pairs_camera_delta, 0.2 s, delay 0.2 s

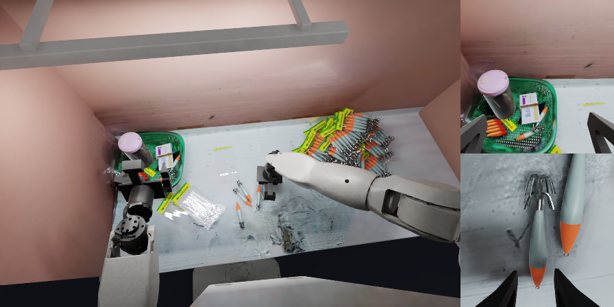R 157 122 996, -2 44 90, -100 -9 2, 32. L -235 41 652, -12 -65 75, 99 -9 8, 90. Base. Head -6 66. Camera 977, 1 -44 -90

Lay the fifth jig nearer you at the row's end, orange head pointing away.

R: position x=-3 y=+7 z=+12 rotation rx=-0.1 ry=+0.0 rz=+0.1 grip=-32 | L: grip=-1 | base forward=+0 left=+0 turn_left=+0.0
